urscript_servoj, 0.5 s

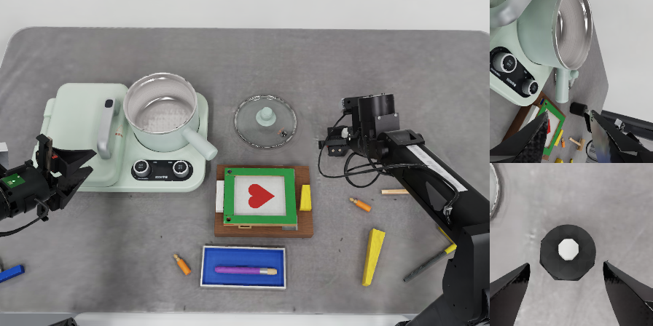R joints 9 99 69 -23 0 3, 444 -238 86, 54 5 -84, 11 -99 1, 60. L joints 20 60 56 -42 51 -51, 298 267 242, 67 -55 -50, 39 -31 87, 32. Camera 8 12 849, 44 -2 -90, 1 -100 3
servoj([0.1632, 1.7249, 1.2007, -0.4032, -0.0055, 0.0590]) # right
rq_move(77) # right
servoj([0.3527, 1.0495, 0.9811, -0.7270, 0.8821, -0.8927]) # left
rq_move(161) # left

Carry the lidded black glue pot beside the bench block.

servoj([0.1601, 1.8032, 1.2034, -0.3243, -0.0011, 0.0653]) # right
rq_move(22) # right
